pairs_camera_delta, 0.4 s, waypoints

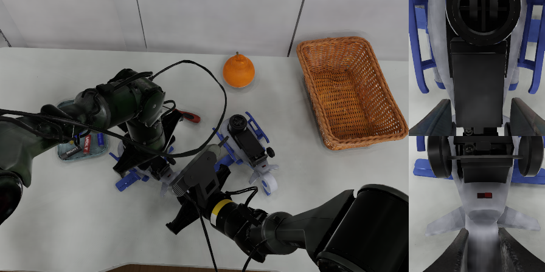R -53 105 740, -62 -19 76, 65 -67 37, 16. L -101 45 721, 1 48 88, 65 -67 36, 41. Camera 761, 0 -48 -88

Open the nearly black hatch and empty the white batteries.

R: rotation rx=+0.1 ry=+0.0 rz=-0.1 grip=-16 | L: position x=+0 y=+0 z=+0 grip=-9
